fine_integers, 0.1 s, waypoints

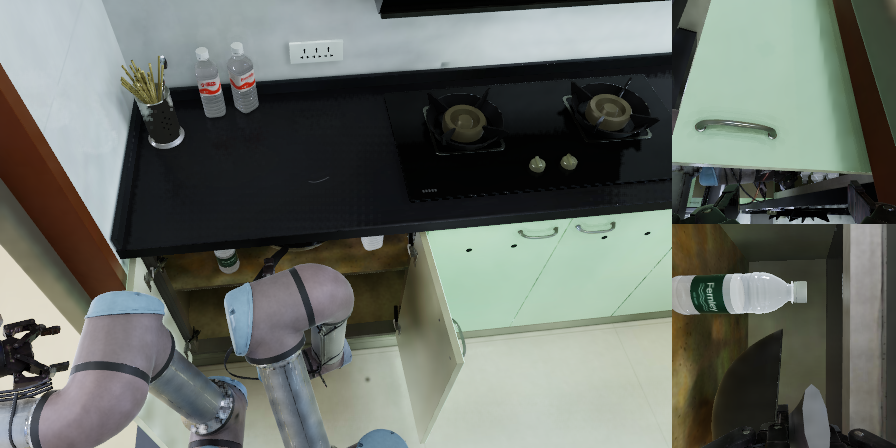R 510 36 -120, 100 0 -10, 10 -1 100, 16. L 275 469 0, 33 -82 -47, 93 37 0, 87. Camera -262 -51 1083, 59 -7 -80, -11 -99 0
50960,3633,-12041,12871,12774,11695,1637,27524,46897,23,12003,17681,-7205,8690

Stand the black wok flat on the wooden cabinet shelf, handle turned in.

54429,3657,-14430,12210,11905,11808,20,27549,46954,29,11958,17720,-7193,8760
